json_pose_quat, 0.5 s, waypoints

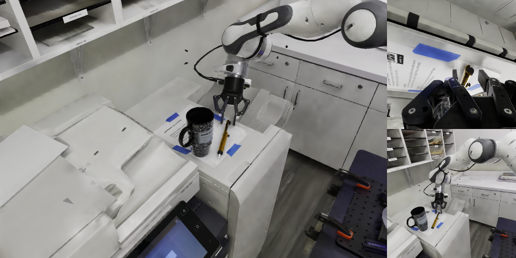R 619 -48 19, -23 61 -76, -94 -35 0, 42. Camera 220 717 744, 44 -60 -66, -82 -58 -2
{"arm": {"position": [0.619, -0.048, 0.019], "rotation": [0.197, -0.772, 0.533, 0.284], "gripper": 0.042}}

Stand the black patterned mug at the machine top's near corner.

{"arm": {"position": [0.644, 0.038, 0.187], "rotation": [0.117, -0.809, 0.547, 0.182]}}
